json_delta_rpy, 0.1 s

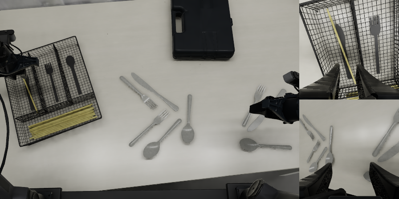R 234 -331 145, 24 49 -84, -5 -85 -52, 59. L 383 379 97, 3 1 -100, 11 -99 -1, 25. Camera -2 0 849, 37 -3 -93, -3 -100 2

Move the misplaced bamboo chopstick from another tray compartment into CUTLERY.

{"right": {"grip": 0.60}, "left": {"position": {"x": 4.5, "y": 4.2, "z": -0.3}, "rotation": {"roll": -0.1, "pitch": -0.2, "yaw": 3.1}, "grip": 0.26}}
